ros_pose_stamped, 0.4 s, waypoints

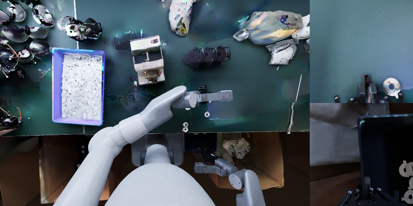R -30 -248 -57, 10 43 -90, 99 0 11, 3. L 304 -262 13, 7 -64 -76, -99 -11 0, 8. Camera 329 2 734, -9 1 -100, -2 -100 -1
right_pose: {position: {x: -0.0305, y: -0.2477, z: -0.0574}, orientation: {x: -0.682, y: -0.697, z: -0.191, w: 0.117}}
right_gripper: {position: 0.0028}
left_pose: {position: {x: 0.3041, y: -0.2620, z: 0.0129}, orientation: {x: 0.700, y: -0.626, z: 0.256, w: 0.230}}
left_gripper: {position: 0.0081}

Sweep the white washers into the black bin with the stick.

right_pose: {position: {x: -0.0312, y: -0.2484, z: -0.0578}, orientation: {x: -0.681, y: -0.697, z: -0.190, w: 0.117}}
right_gripper: {position: 0.0000}
left_pose: {position: {x: 0.2689, y: -0.2624, z: 0.0097}, orientation: {x: 0.669, y: -0.660, z: 0.242, w: 0.240}}
left_gripper: {position: 0.0000}
